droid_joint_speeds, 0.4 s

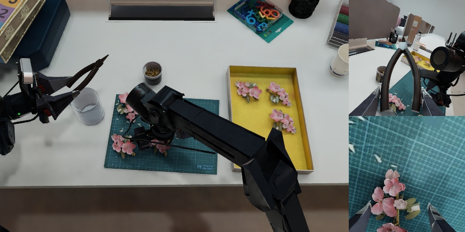R joints 47 126 103 -60 6 30, 320 9 28, 12 1 -99, 28 -96 3, 68. L joints 14 99 45 55 80 -16, 389 222 189, 41 -91 0, -87 -39 30, 49. Camera -3 -5 851, 43 -2 -90, -1 -100 2

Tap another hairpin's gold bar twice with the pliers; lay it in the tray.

[0.00, 0.01, 0.01, -0.01, 0.00, 0.00, 0.47, 0.00, 0.00, 0.00, 0.00, 0.00, 0.00, 0.66]
